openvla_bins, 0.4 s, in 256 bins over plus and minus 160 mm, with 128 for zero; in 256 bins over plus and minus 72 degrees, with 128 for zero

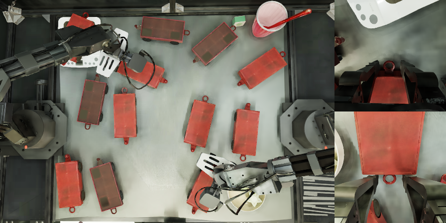R 166 172 798, 1 7 100, -90 -43 4, 35. L -173 -178 833, 3 7 100, 39 -92 6, 34. Camera 850, -3 -7 -100

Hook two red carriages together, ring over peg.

128 128 128 128 128 128 0 128 128 128 128 128 128 0
